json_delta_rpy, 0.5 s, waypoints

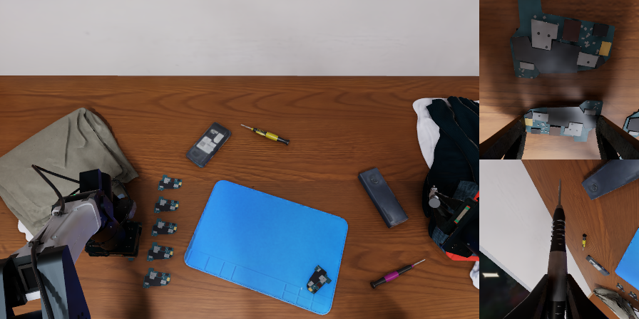R 272 -323 233, 82 22 -53, -57 42 -70, 15. L 234 306 15, -2 0 -100, -1 -100 0, 58. Camera 23 35 837, 48 1 -88, 1 -100 0

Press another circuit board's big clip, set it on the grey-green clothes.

{"right": {"position": {"x": -0.2, "y": -0.5, "z": 0.1}, "rotation": {"roll": -0.3, "pitch": 0.0, "yaw": -0.1}, "grip": 0.00}, "left": {"position": {"x": 0.7, "y": -0.6, "z": 3.3}, "rotation": {"roll": 0.0, "pitch": -0.2, "yaw": 0.0}, "grip": 0.80}}
